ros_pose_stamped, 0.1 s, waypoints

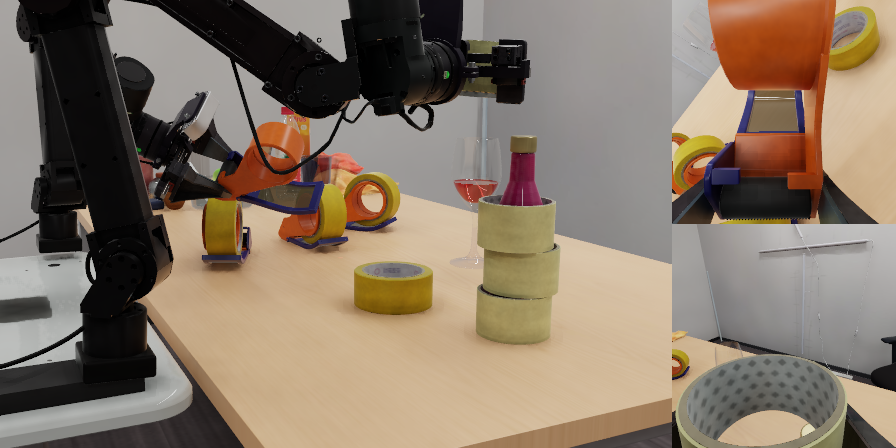R 387 -343 302, 86 50 6, 50 -86 -4, 85. L 210 7 156, 85 -25 -45, -50 -63 -59, 60. Camera -103 -1048 288, 41 89 -18, 91 -42 0
right_pose: {position: {x: 0.3868, y: -0.3429, z: 0.3020}, orientation: {x: -0.666, y: -0.165, z: -0.698, w: 0.204}}
right_gripper: {position: 0.0848}
left_pose: {position: {x: 0.2105, y: 0.0068, z: 0.1561}, orientation: {x: -0.744, y: 0.415, z: -0.510, w: 0.114}}
left_gripper: {position: 0.0600}

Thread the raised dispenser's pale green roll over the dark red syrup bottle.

right_pose: {position: {x: 0.3934, y: -0.3671, z: 0.2974}, orientation: {x: -0.643, y: -0.138, z: -0.733, w: 0.171}}
right_gripper: {position: 0.0435}
left_pose: {position: {x: 0.2094, y: 0.0072, z: 0.1558}, orientation: {x: -0.745, y: 0.415, z: -0.510, w: 0.113}}
left_gripper: {position: 0.0187}
